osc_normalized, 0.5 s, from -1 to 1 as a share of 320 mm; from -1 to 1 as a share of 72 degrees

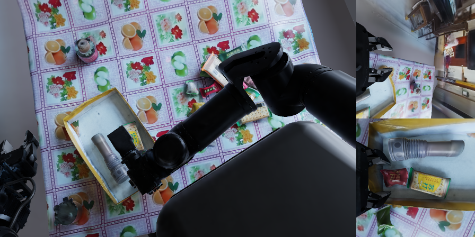R 213 100 20, -1 0 -100, 8 -100 0, 71. L 434 324 176, 74 -10 -67, -13 -99 0, 50. Camera 159 36 890, 17 -10 -98, -51 -86 0

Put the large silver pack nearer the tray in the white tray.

[0.035, -0.201, 0.172, 0.001, -0.006, -0.187, -0.34, 0.000, 0.000, 0.000, 0.000, 0.000, 0.000, 0.04]
